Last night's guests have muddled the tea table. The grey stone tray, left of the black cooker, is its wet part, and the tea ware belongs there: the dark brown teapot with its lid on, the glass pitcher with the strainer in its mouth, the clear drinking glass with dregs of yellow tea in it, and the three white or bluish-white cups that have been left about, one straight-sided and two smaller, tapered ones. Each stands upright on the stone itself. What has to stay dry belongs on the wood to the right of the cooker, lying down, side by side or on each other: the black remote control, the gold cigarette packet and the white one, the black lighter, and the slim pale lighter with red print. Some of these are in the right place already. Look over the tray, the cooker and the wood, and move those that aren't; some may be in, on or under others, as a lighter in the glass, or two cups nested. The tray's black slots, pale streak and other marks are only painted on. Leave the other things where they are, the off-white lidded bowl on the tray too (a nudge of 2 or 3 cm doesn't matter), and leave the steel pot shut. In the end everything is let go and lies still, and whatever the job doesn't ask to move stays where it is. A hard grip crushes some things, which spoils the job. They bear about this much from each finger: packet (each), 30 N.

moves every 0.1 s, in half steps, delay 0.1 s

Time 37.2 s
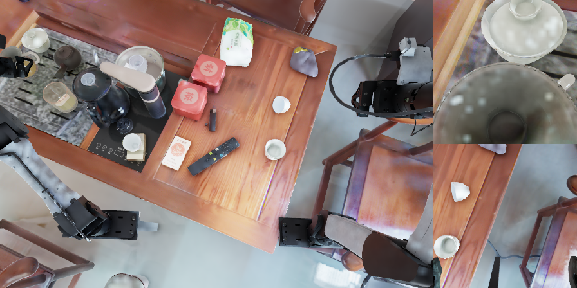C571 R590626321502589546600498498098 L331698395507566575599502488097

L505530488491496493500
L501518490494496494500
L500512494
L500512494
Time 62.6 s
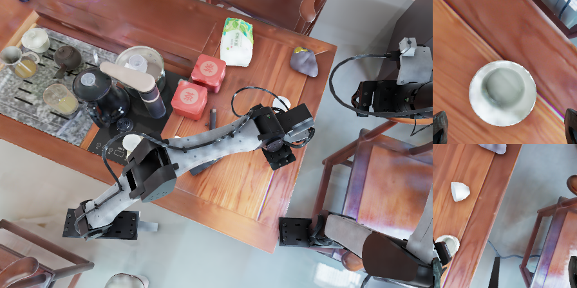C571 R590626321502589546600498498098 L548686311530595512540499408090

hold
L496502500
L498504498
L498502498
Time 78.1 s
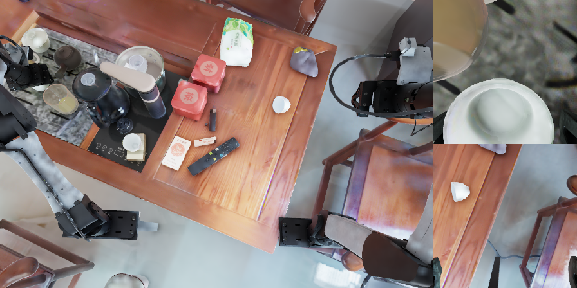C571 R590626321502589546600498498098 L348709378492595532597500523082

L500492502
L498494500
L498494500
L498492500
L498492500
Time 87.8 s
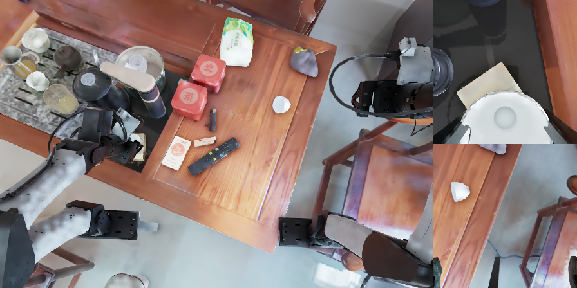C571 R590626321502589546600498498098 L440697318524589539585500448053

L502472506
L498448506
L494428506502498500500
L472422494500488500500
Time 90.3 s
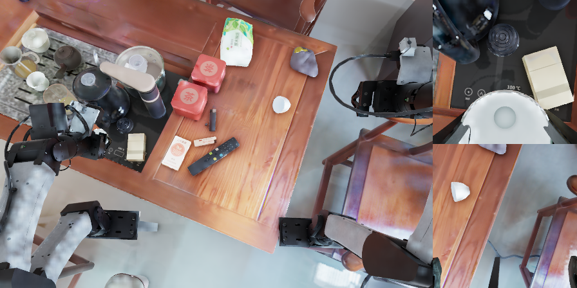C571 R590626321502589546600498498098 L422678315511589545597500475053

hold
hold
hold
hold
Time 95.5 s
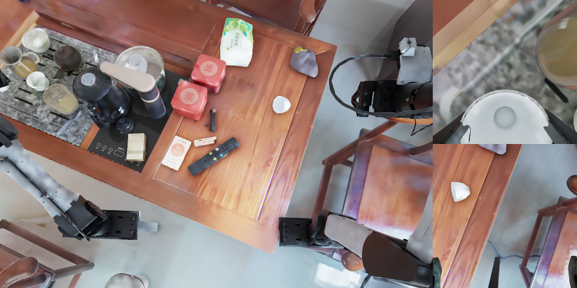C571 R590626321502589546600498498098 L321699371479588543590500544053

L499556492494494498500
L499556490494494496500
L501558490494494496500
L501558490494494496500
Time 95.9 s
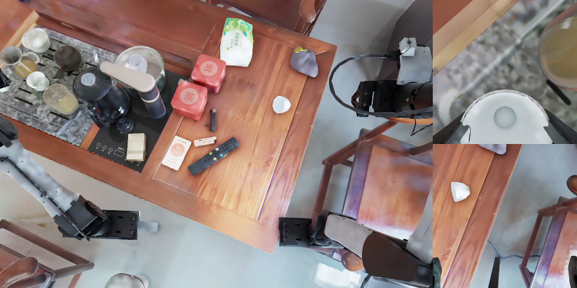C571 R590626321502589546600498498098 L321700372479588543590500544053

L501556490494494496535
L501552490494494496535
L501552490494494496520
L503552488494494496500
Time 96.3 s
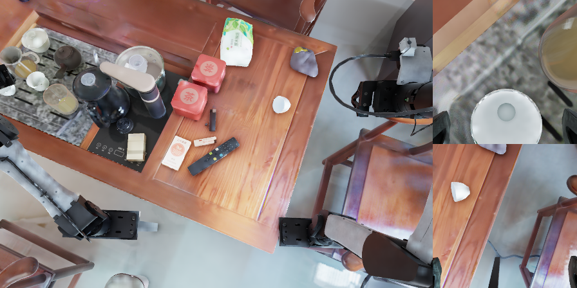C571 R590626321502589546600498498098 L321700372478587543590500544087

L503552488492494495500
L503548488492494495500
L501532492494496496500
L500508496
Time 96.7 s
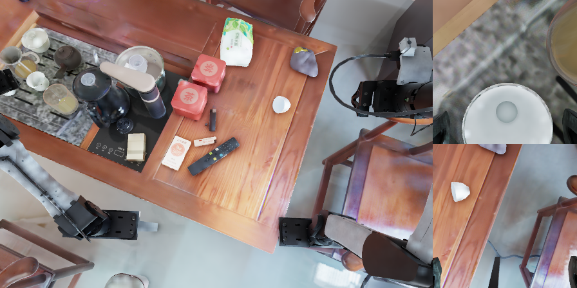C571 R590626321502589546600498498098 L321707371480589540589500546087

L498490500
L498488502
L500488502
L500488502
L500490502
L500490502
L500490502
L500490502
L500490502
L500490502
L500490502
L504474494
L507458487
L514436475
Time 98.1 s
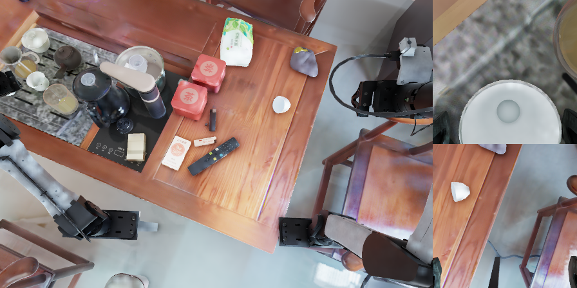C571 R590626321502589546600498498098 L321708370479590539588500547087

L516420469
L529418460
L543424457498498498500
L561442454496498496500
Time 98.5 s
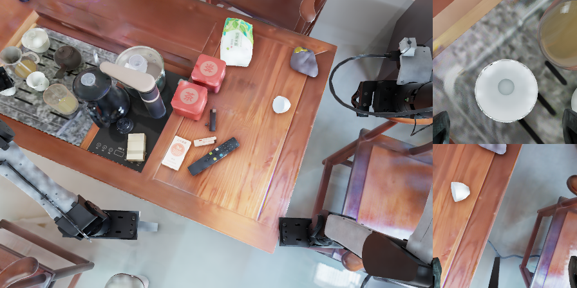C571 R590626321502589546600498498098 L324695365478589540588500547087

L567452457494498496500
L564466462494496496500
L570470469494496496500
L576472471494498496500
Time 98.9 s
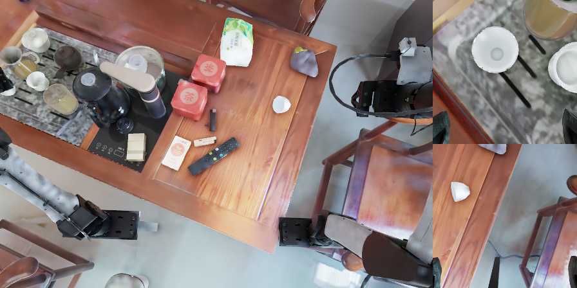C571 R590626321502589546600498498098 L333686358478590538587500549087

L578474467494498494500
L578470465492496495500
L578470463492494495500
L578476463490494495500
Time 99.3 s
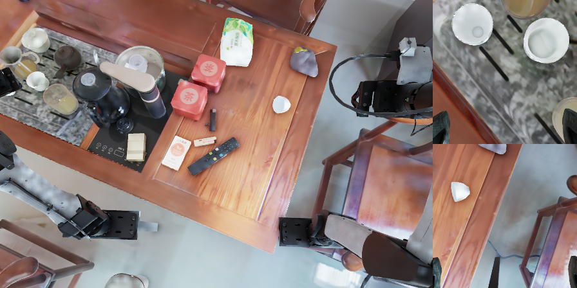C571 R590626321502589546600498498098 L344680353479591536587500549087

L582480460487492493500
L582482460487492493500
L581484458485492493500
L583486456485492491500
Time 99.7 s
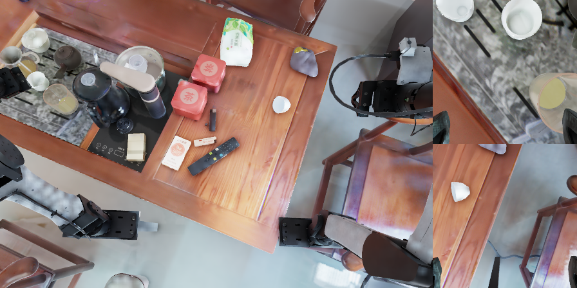C571 R590626321502589546600498498098 L357674349481592533586500551087

L583484454485490491500
L581488454483490491500
L583488452483492491500
L585488452481492491500
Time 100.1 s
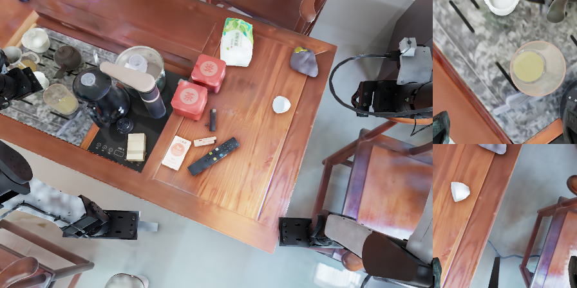C571 R590626321502589546600498498098 L369669345482594530585499553087

L581490450481492489500
L583490448481494491495
L583490446481496491495
L583490446481498491500
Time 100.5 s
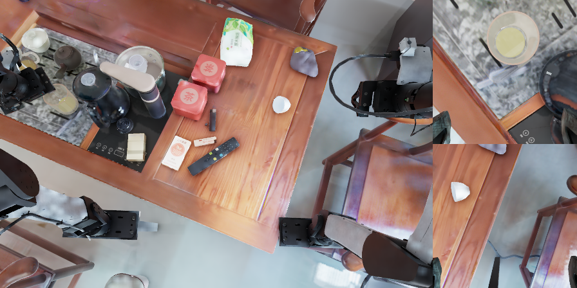C571 R590626321502589546600498498098 L380665341485595526584499554085

L581490449481500491500
L583494446480502493500
L581498447480504493500
L582506444480508495500
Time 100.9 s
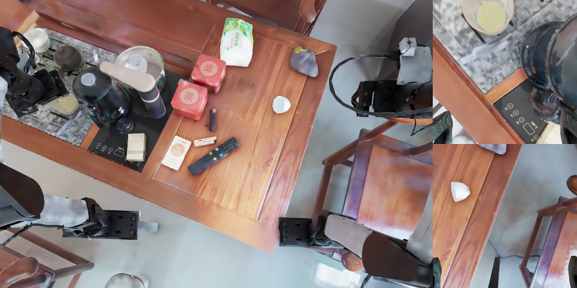C571 R590626321502589546600498498098 L395660335489597522586498551083

L580514443482510495500
L578518445482512497500
L575528447484514497500
L573538451486516499500
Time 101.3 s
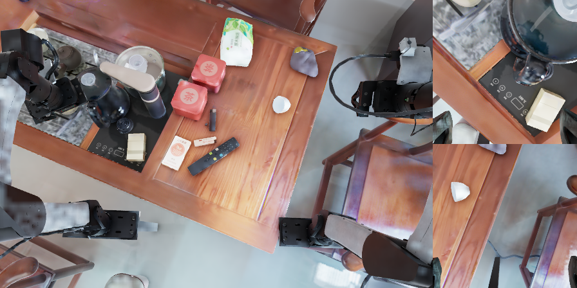C571 R590626321502589546600498498098 L409660329493598519590498544083

L569546453486518499500
L566552462488520501500
L562556470492520501500
L558558474496520500500
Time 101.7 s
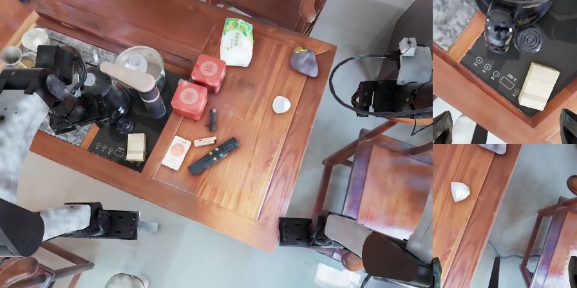C571 R590626321502589546600498498098 L421666322496599514594499533083

L555562478498522500500
L553564482500524502500
L551564485500524502500
L549568487500522502500
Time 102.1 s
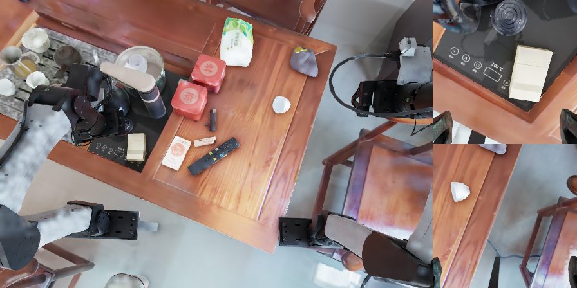C571 R590626321502589546600498498098 L430676317498599512598500519083

L542566491502518500500
L532556496502514500500
L526550498502512500500
L522544501500510502500
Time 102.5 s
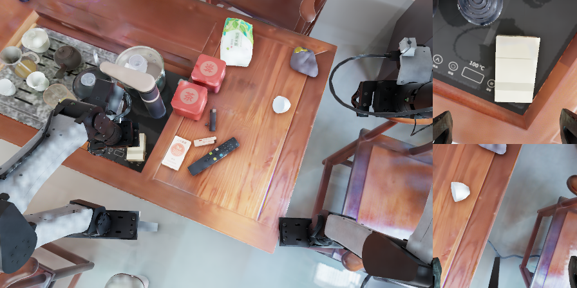C571 R590626321502589546600498498098 L437685315499599513600499509083

L518544499498508502500
L510536497496504502500
L506534496
L504532496496502502500
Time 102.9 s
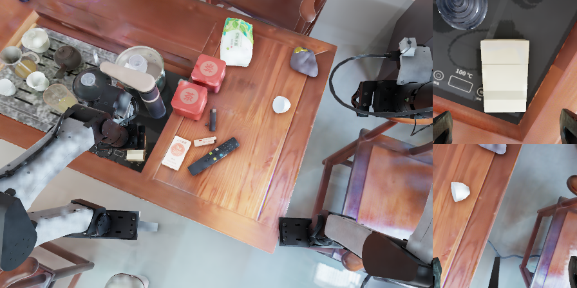C571 R590626321502589546600498498098 L439689315501599515600499505083

L503536492494504504500
L503534492492504505500
L501534492492502505500
L500534494494502504500
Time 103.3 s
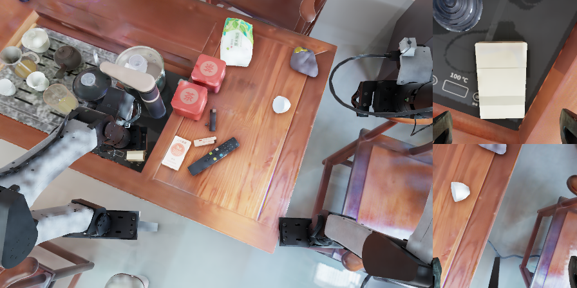C571 R590626321502589546600498498098 L440691315501599516600498504083

L497532492494502504500
L497526490494502504500
L497520492494502504500
L497518490492502505500
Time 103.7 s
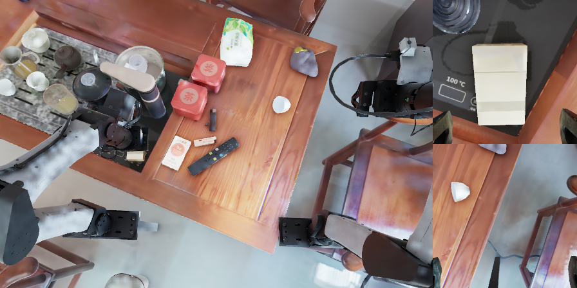C571 R590626321502589546600498498098 L441693316501599516600498504083

L497518488492502505500
L497518488492502505500
L497516488492500505500
L497510492
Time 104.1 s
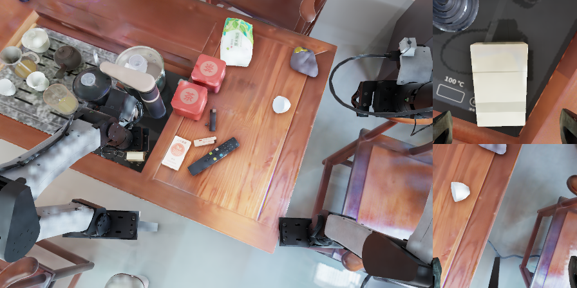C571 R590626321502589546600498498098 L441695315501599514600499503083

L498504496
hold
hold
hold
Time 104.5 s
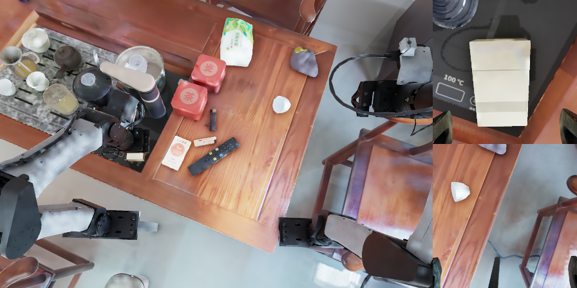C571 R590626321502589546600498498098 L440696315499599513600500503083

L496516500
L494532504
L494550506500500500495
L497556514502500498495
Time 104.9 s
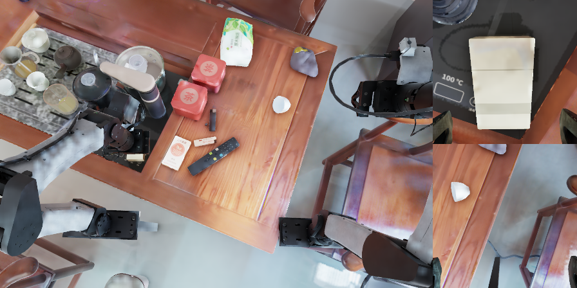C571 R590626321502589546600498498098 L440699314499599511600501504082

L501544520506502498494
L502532526508502495494
L504520524510502495494
L501516520508502497494
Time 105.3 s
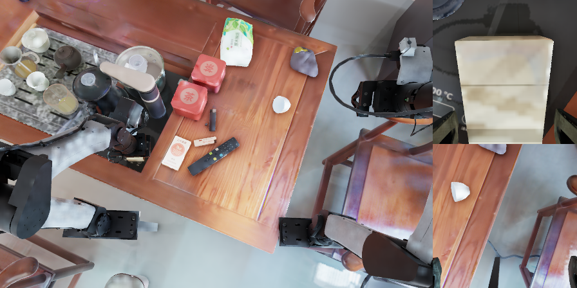C571 R590626321502589546600498498098 L440706314498599510600501504073

L501510514506502498494
L501504512504502498494
L501500510504502498494
L498500506502502498494
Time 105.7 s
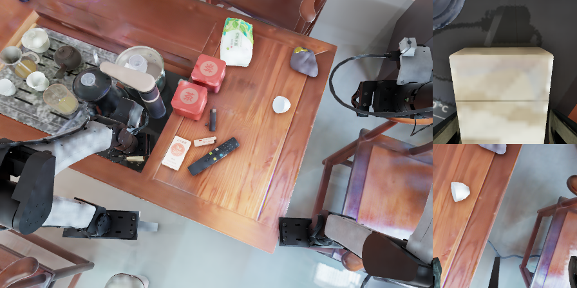C571 R590626321502589546600498498098 L440708315499599512600501504065

L498500506502502498494
L498500506502502498494
L500500504502502498494
L502502502500502500494
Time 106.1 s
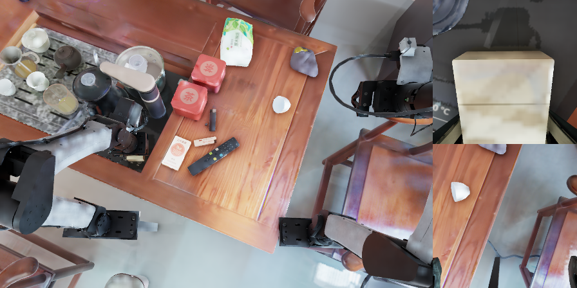C571 R590626321502589546600498498098 L440708316499599513600500504056

L502502500500502500494
L502500500500502500494
L502500500500500500494
L502500500500500500495
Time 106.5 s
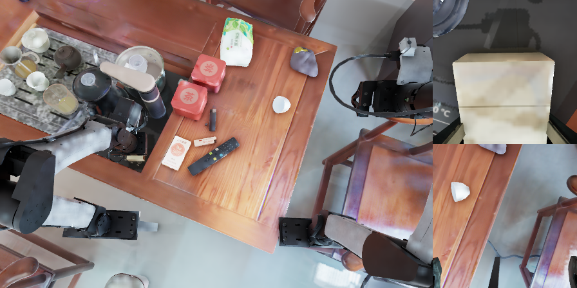C571 R590626321502589546600498498098 L440708316499599513600500504051

L502500500500500500495
L502488502500500500507
L502478504
L502456506
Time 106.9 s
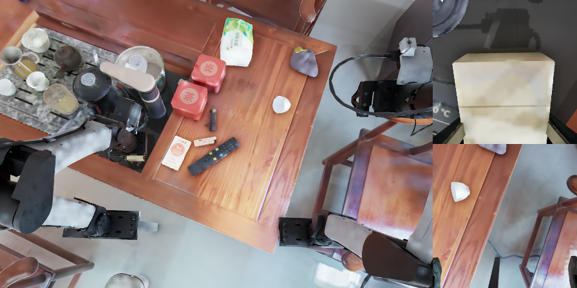C571 R590626321502589546600498498098 L440708316499599513600500504051

L505432512
L508412505504504498500
L509402491502508498500
L510416475498510500500
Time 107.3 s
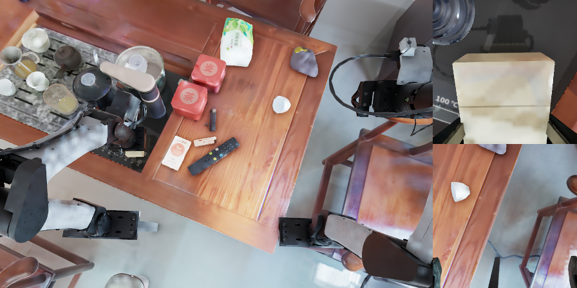C571 R590626321502589546600498498098 L440700318500599515600500503051

L512430467496512500500
L508456471494508502500
L503472482496504500500
L501480492
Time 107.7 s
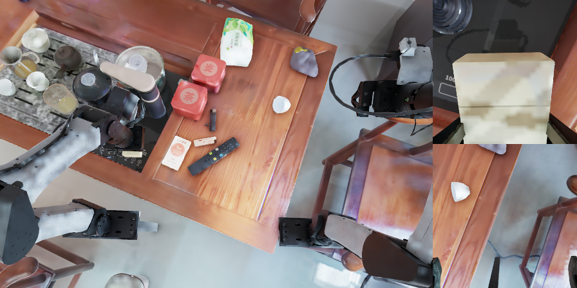C571 R590626321502589546600498498098 L442691315500599514600500498051

L504482500
L504480504
L504480504
L504482506
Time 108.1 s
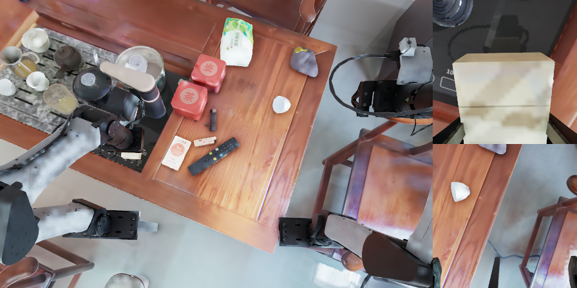C571 R590626321502589546600498498098 L442691314500599512600501498051

L504488504
L502496502
L502500500
hold
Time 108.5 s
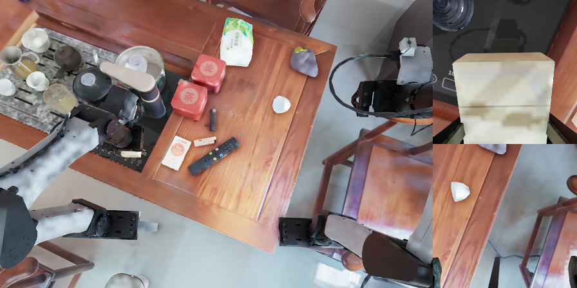C571 R590626321502589546600498498098 L442689314500599514600500498051

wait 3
L508486493500504500500
L515472485500510500500
L530458476502520500500
L540450467500526500500
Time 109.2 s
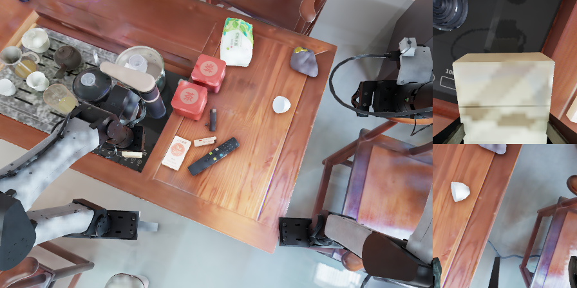C571 R590626321502589546600498498098 L444687314501599514600500494051

L553456460498536502500
L561464460498540502500
L542480467496530504500
L546488473496530504500
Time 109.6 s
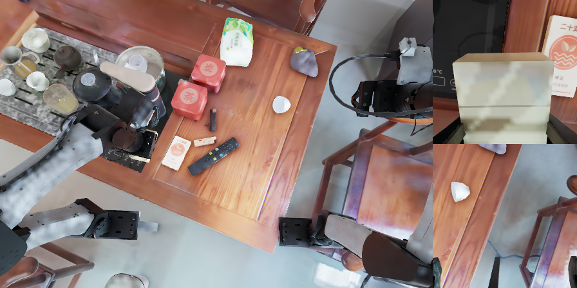C571 R590626321502589546600498498098 L454679308505599515597499474051

L557492476498534504500
L549498483498528504500
L557504484498530502500
L561508488498530502500
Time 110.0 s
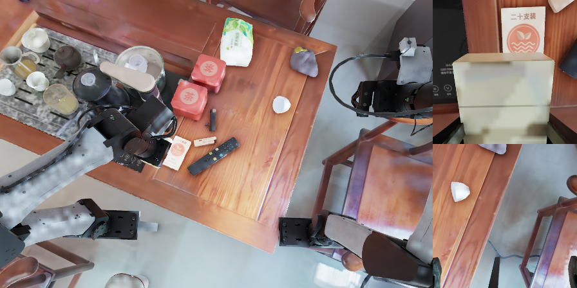C571 R590626321502589546600498498098 L464677304507599514591499458051

L563508490498530502500
L573510489500532502500
L578512493500530502500
L582512495502530500500
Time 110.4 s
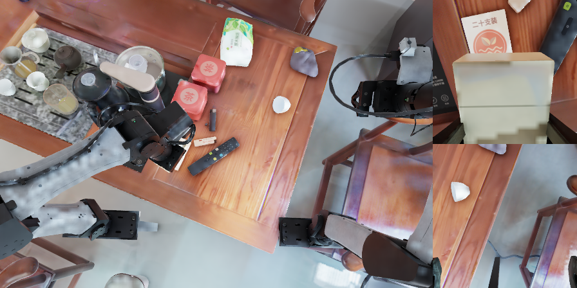C571 R590626321502589546600498498098 L474677302508599511583500444051

L586516496502528500500
L586518494502526500500
L584520496500524500500
L586524494500522500500
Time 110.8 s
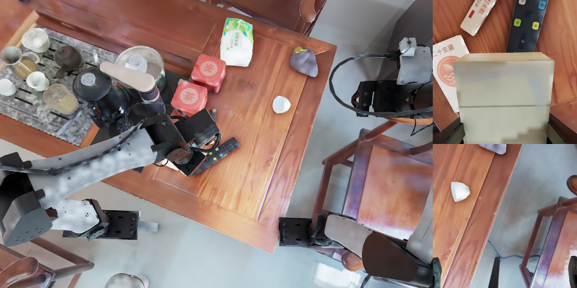C571 R590626321502589546600498498098 L487678300509599510573500432051

L586526494500522500500
L584528492500520500500
L584532492500520500500
L584538490500518500500
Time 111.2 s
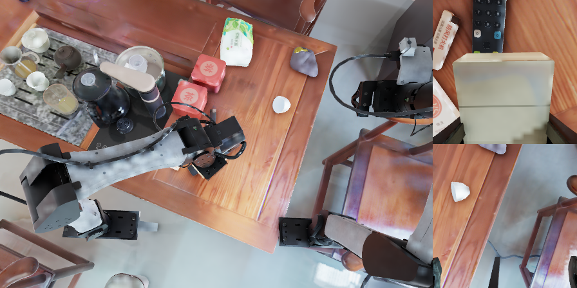C571 R590626321502589546600498498098 L501681298510599509565500424051

L578538491500516500500
L575546489500516500500
L567550489500514500500
L550544495500510500500
